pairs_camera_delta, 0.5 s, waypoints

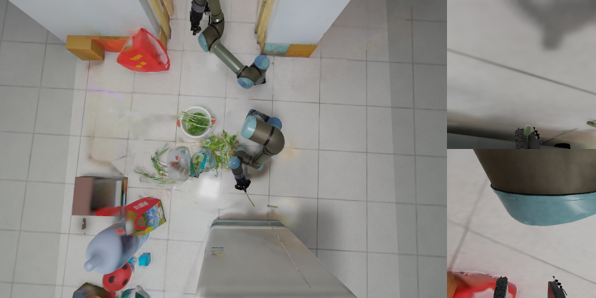R -206 -808 1172, -32 19 93, 37 93 -6, 32. L 168 320 1323, 32 77 55, 92 -40 2, 3. Camera 1446, 0 -7 -100

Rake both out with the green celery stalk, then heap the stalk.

R: position x=+0 y=+0 z=+0 grip=-1 | L: position x=+7 y=+7 z=+17 rotation rx=-0.3 ry=-1.3 rz=+3.4 grip=-3
